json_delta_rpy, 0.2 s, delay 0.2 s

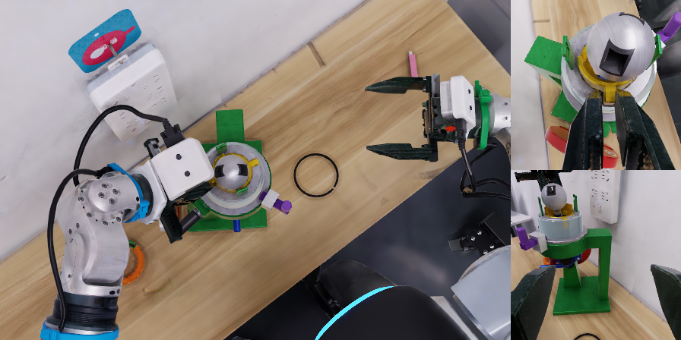R 227 -204 247, 60 80 -4, 80 -60 -1, 69. L 289 15 251, -15 -69 -71, -98 21 0, 7. Camera 127 59 1050, 17 -12 -98, -60 -80 0

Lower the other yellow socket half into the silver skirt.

{"left": {"position": {"x": -0.1, "y": -0.1, "z": -0.3}, "grip": 0.00}}
